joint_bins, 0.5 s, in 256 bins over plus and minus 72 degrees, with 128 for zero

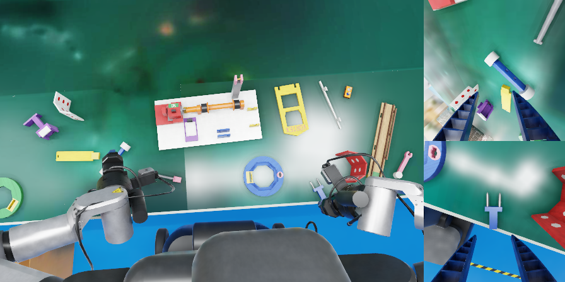R joints -31 -92 83 -132 -38 45 -41, 134 -338 65, 4 1 -100, 38 -92 1, 56. L joints -23 71 -70 -131 -2 79 96, 292 313 91, 53 25 -81, -85 8 -52, 53. Camera 184 21 1071, 15 -1 -99, -6 -100 0

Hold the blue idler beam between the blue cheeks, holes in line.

128 128 128 128 128 128 128 142 127 108 153 141 158 147 103 133
